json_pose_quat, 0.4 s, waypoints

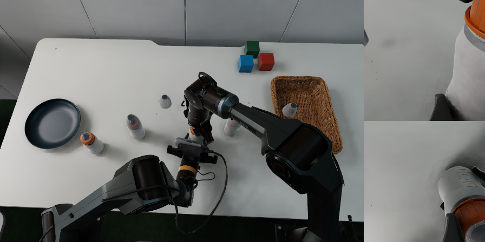R 315 -19 108, 2 1 -100, -91 -42 -2, 38. L 307 -16 25, 91 -18 -37, -20 -98 -2, 51. Camera -4 1 858, 41 4 -91, 4 -100 -2
{"right": {"position": [0.315, -0.019, 0.108], "rotation": [0.010, -0.842, 0.539, -0.006], "gripper": 0.038}, "left": {"position": [0.307, -0.016, 0.025], "rotation": [0.048, 0.823, -0.088, 0.559], "gripper": 0.051}}

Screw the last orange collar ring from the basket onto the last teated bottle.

{"right": {"position": [0.316, -0.018, 0.108], "rotation": [0.012, -0.847, 0.531, -0.009], "gripper": 0.051}, "left": {"position": [0.309, -0.014, 0.026], "rotation": [0.046, 0.824, -0.083, 0.559], "gripper": 0.030}}
